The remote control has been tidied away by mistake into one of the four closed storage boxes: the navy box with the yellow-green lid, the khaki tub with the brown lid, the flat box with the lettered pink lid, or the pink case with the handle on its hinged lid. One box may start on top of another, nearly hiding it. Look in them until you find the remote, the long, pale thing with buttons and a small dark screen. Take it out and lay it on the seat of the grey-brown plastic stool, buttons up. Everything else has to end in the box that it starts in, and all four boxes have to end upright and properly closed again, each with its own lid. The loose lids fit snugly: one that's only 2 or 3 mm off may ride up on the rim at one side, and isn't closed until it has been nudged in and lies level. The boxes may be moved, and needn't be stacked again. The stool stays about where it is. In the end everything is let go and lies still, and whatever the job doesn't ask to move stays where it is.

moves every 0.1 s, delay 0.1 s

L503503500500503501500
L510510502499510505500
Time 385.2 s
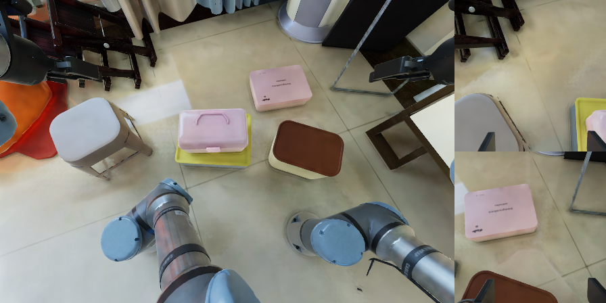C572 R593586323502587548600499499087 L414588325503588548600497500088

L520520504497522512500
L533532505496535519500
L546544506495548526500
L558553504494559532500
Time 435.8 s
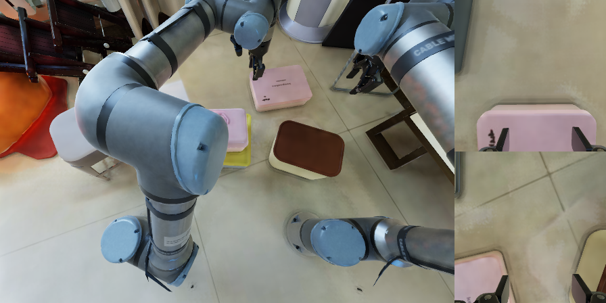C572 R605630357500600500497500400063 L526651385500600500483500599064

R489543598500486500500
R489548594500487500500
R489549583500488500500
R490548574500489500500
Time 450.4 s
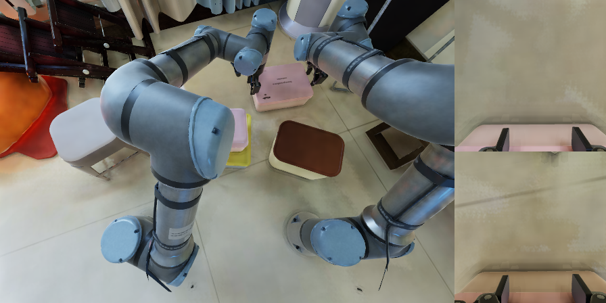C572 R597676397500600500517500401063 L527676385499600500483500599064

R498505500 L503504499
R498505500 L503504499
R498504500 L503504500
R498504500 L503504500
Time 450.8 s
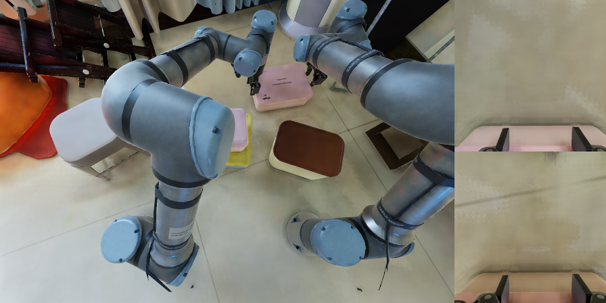C572 R597677397500600500517500401063 L527677385499600500483500599064

R498504500 L503504500
R498504500 L503503500
R498505500 L503503500
R498505500 L503503499
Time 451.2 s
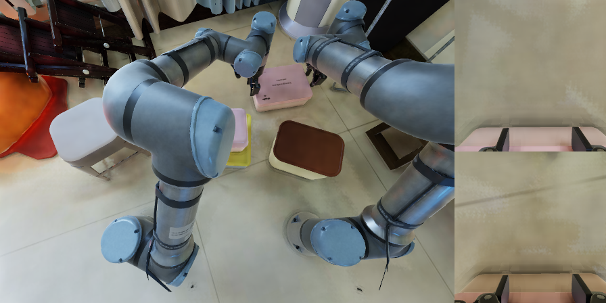C572 R597678397501600500517500401063 L527678385499600500483500599064

R498504500 L503503499
R498503500 L503502499
R498502500 L503501499
R498502500 L503501499
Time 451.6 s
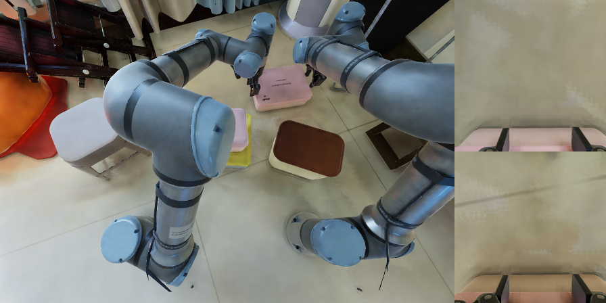C572 R597679397501600500517500401063 L527679385499600500483500599064

R498501500 L503500499
R498501500 L503500500
R498501500 L503500500
R498501500 L503500500
R498501500 L503499500
R498500500 L503499500
R498500500 L503499500
R498500500 L503499500
R498500500 L503499500
R498500500 L503499500
R499500500 L502499499
R500500500 L501499499
R502500500 L499499499
R504500501 L498498499
R504494501 L497491499
R505488501 L497485500
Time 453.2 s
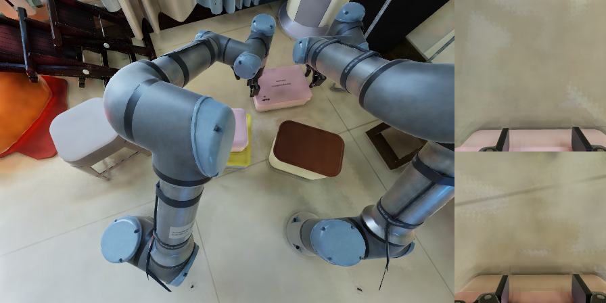C572 R597679397500600500517499401063 L527679385499600500483500599064

R504482501 L497479500
R503477501 L497476499
R503473502 L498473500
R502472501 L499472500
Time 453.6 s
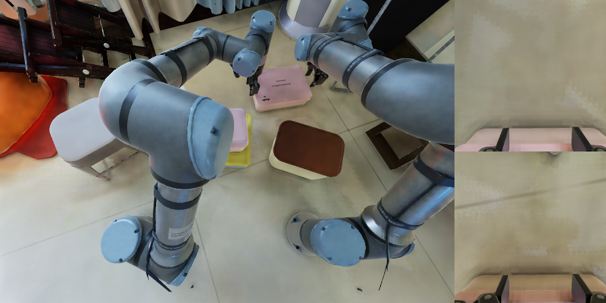C572 R598675397500600499517499402063 L526675384499600500483500599064

R502472501 L499472501
R502475501 L500475501
R501475501 L500475501
R501475501 L500475501
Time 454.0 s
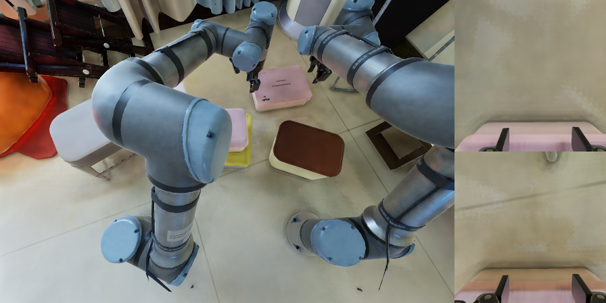C572 R598670397500600499517499402063 L526669384499600500483500599064

R501474501 L500474501
R501473501 L500473501
R501476501 L501476500
R501476501 L501475500
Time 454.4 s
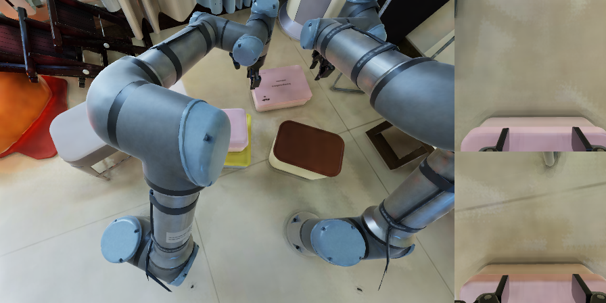C572 R598664397500600499517499402063 L526664384499600500483500599064

R501475501 L501475500
R501474501 L501474500
R501473501 L501473500
R501476501 L501476500
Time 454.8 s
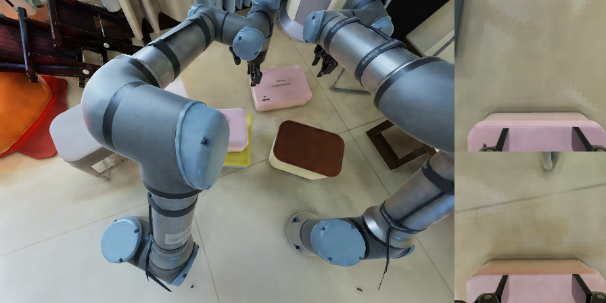C572 R599659397500600499517499402063 L526659384499600500483500599064

R501475501 L501475500
R501475501 L501475501
R501478501 L501478501
R501483501 L501483500
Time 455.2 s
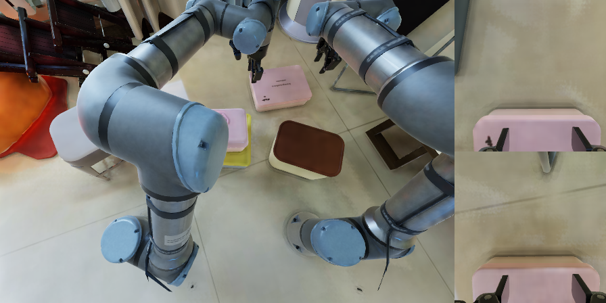C572 R599654397500600499517499402063 L526654385499600500483500599064

R500489501 L501488500
R500493501 L500492500
R500495501 L500495500
R500496501 L501496500
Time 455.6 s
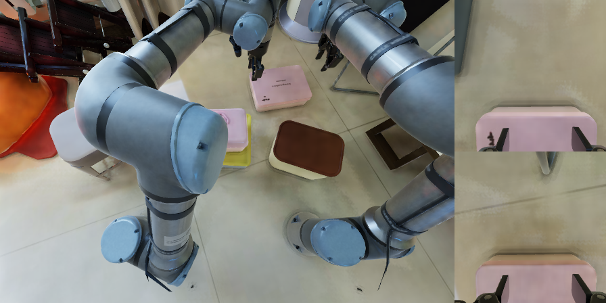C572 R599652397500600499517499401063 L526652385499600500483500599064

R501498500 L501496500
R501499500 L501497500
L501498500
hold
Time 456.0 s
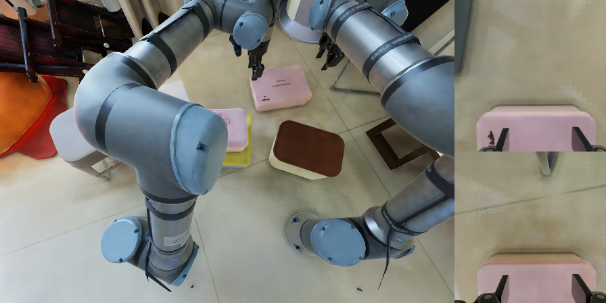C572 R599651397500600500517500401063 L526651385500600500483500599064

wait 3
L494497499
L479487495500501500500
L456473488500502500500
L429459477499503500500
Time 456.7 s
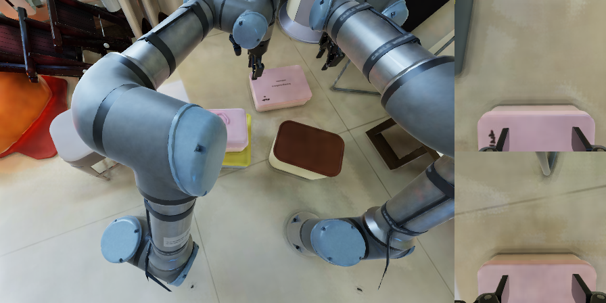C572 R599651397500600500517500401063 L525649384500600500483500599064

L404446463499504500500
L385439446499505500500
L406452453500504500500
L399454439500505500500
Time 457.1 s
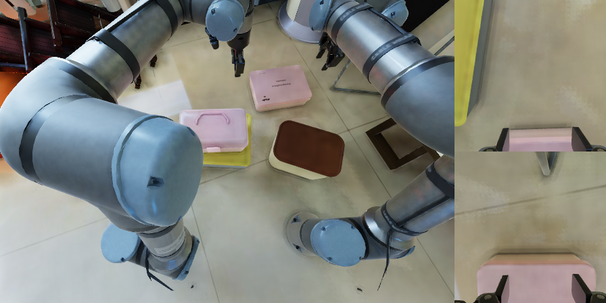C572 R599651397500600500517500401063 L501635375500600500487500599064

L397458425500505500500
L418469437500504500500
L414473423500504500500
L416480412499505500500
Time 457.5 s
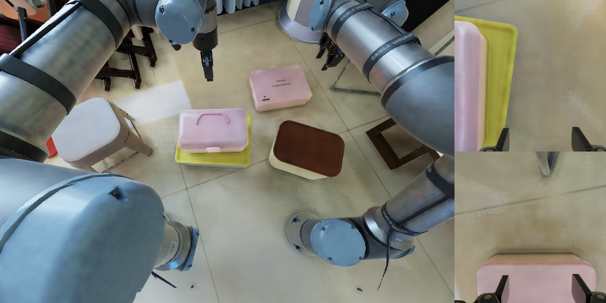C572 R599651397500600500517500401063 L479626360500600500491500600064

L416487401499505500500
L436492420499504500500
L443499420500504500500
L454505425500504500500
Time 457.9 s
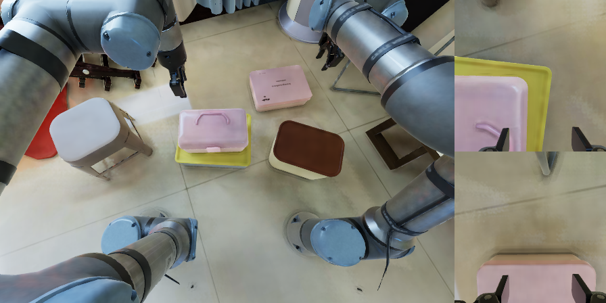C572 R599651397500600500517500401063 L461622339500600500495500600064

L461509432500503500500
L470509445
L481508462
L489506477
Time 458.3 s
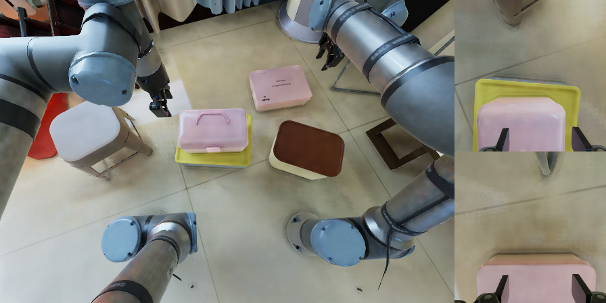C572 R599651397500600500517500401063 L452623324500600500497500600064

L494504488
L497503494
L498502497
L499502499
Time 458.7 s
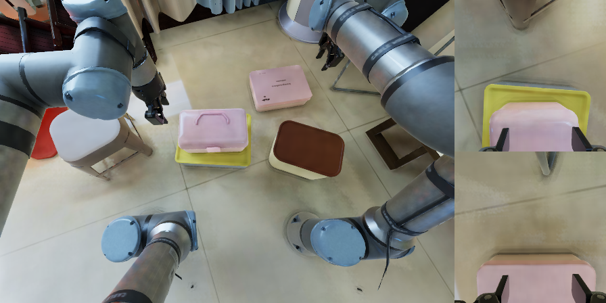C572 R599651397500600500517500401063 L451624321500600500497500600064

hold
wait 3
R493497498
R476491492500501500500
R449481481500502500500
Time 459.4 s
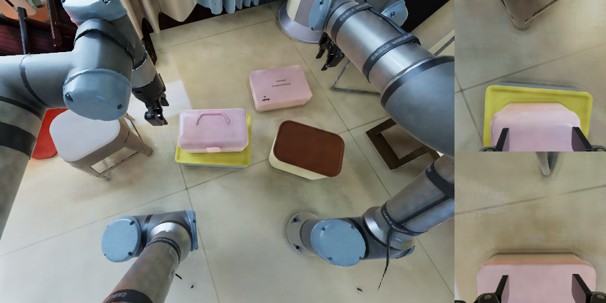C572 R598651397500600500517500401063 L450624321500600500497500600064

R420469466500503500500
R394459448500504500500
R411466454500504500500
R399462439500504500500
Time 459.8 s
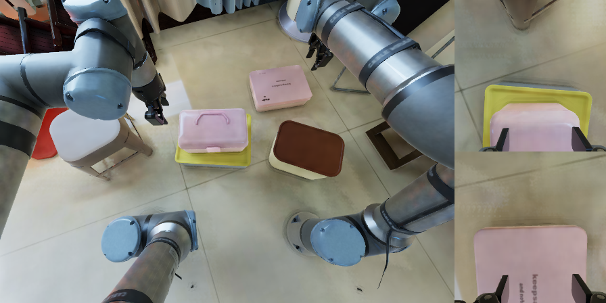C572 R578643389500600500515500401063 L450624321500600500497500600064

R392460422500505500500
R414468434500504500500
R407466417500505500500
R409468403500505500500
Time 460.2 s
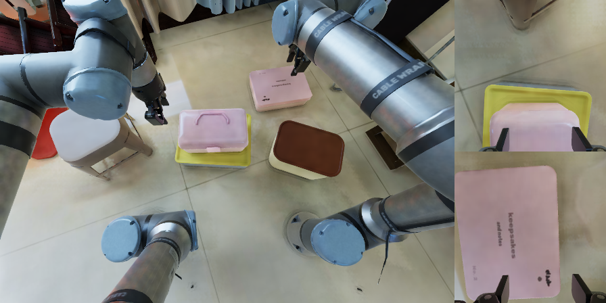C572 R555635373500600500511500401063 L450624321500600500497500600064

R429475420500504500500
R430476408500504500500
R437479402500505500500
R443482396500505500500
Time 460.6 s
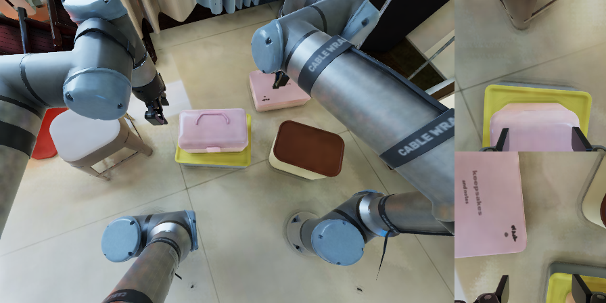C572 R536628352500600500507500400063 L450624321500600500497500600064

R451485399500505500500
R463489411500504500500
R476493433500503500500
R486497456
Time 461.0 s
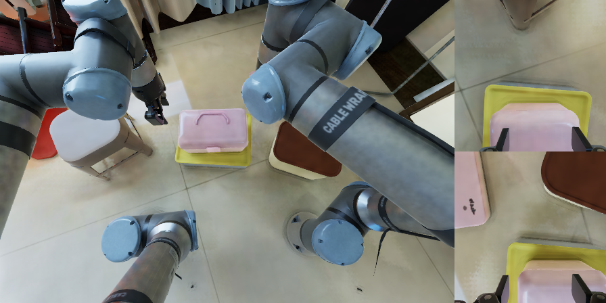C572 R524624329500600500504500400063 L450624321500600500497500600064

R493499474
R497500486
R499500493
R501500496
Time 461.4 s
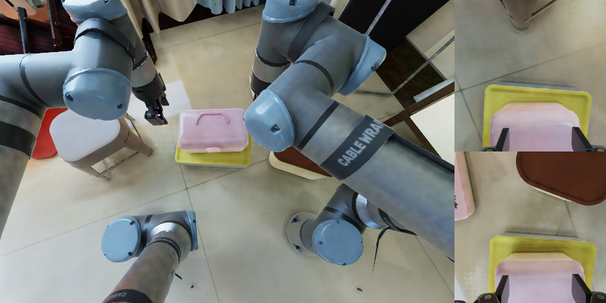C572 R522624323500600500503500400063 L450624321500600500497500600064

R501501498
hold
hold
hold
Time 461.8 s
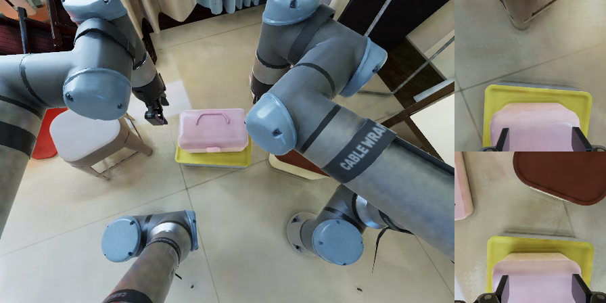C572 R523624322500600500502500400063 L450624321500600500497500600064

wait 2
R500502501500500501500 L500502500500501499500
R500504501500500503500 L500505500500501497500
R499509501500500506500 L500509500500501494500
R499513500500500509500 L500513500500500491500
R499516499500500511500 L500516500500500489500
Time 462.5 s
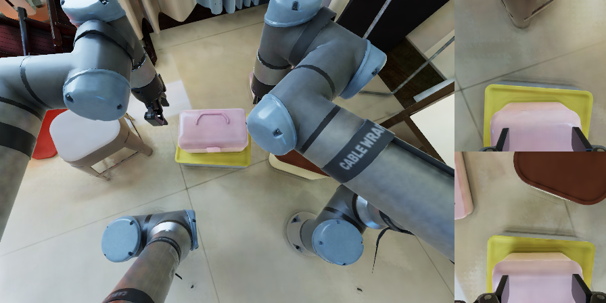C572 R523626323497600500503500400063 L450626321503600500498500600064

R499518499500500512500 L500518500500500488500
R499519499499500513500 L500519500501500487500
R499519499499500513500 L500519500501500487500
R499519499499500513500 L500519500501500487500
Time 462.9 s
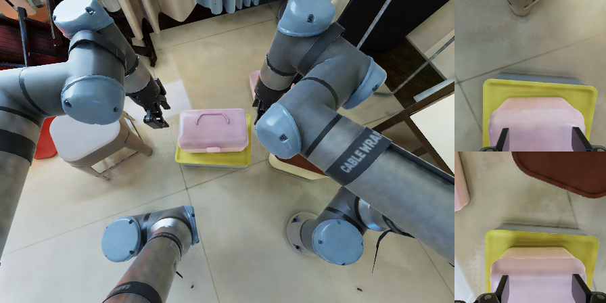C572 R522630323487599500503500400063 L450630321513599500498501600064

R499519499500501513500 L500519500501500487500
R499519498500501513500 L500519500501500487500
R499519498500501513500 L499519500501500487500
R499520498500500512500 L499520500501501488500
